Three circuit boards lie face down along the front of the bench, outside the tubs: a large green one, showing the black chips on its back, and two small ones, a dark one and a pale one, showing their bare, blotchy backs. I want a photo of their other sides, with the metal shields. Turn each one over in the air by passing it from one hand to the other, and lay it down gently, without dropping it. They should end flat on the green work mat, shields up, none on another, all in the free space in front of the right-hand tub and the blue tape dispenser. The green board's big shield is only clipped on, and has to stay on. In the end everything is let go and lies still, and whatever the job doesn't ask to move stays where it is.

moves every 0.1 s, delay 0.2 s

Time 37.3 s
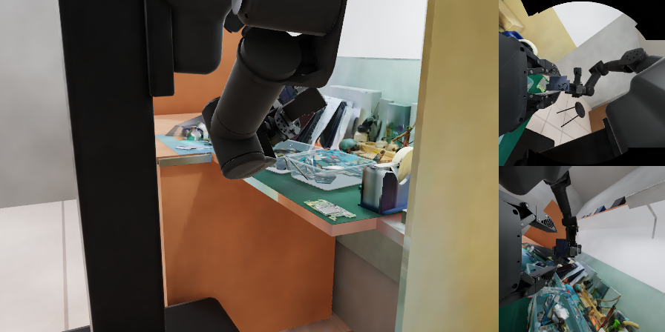C516 R519535512522485596555584501087e509489393 L522533515489514402415550517040e487478619

R505494515
R503498507
R502499503
R501499501500500500474
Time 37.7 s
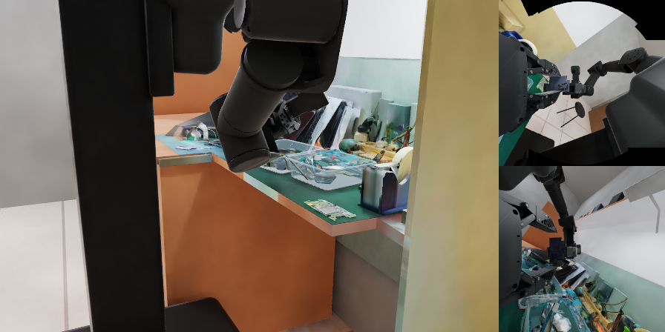C516 R520533519522484596551586502087e510492394 L522533515489514402415550517040e487478619

R501499501500500500474
R501500501500500500478
R501500500500500500492
R501500500500500500493
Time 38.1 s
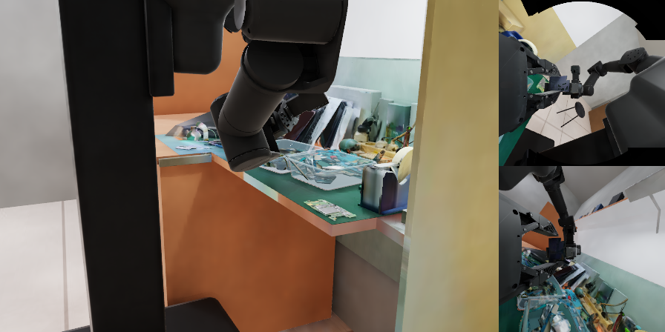C516 R520533519522484596551586503068e510492395 L522533515489514402415550517040e487478619

R501500500500500500493
L500500500500500500516
L500500501500500500516
L500500501500500500513
L500500501500500500505
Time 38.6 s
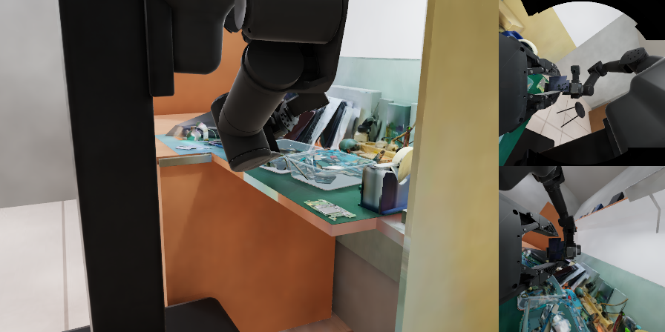C516 R521533519522484596551586503068e510492394 L522533515489514402415550517050e487478619

R500501498496501500490 L501500508
R500502496492501501490 L501500515501499500500
R499505494485501503490 L495505530505496498500
R498509494478501505490 L487507541507494497500
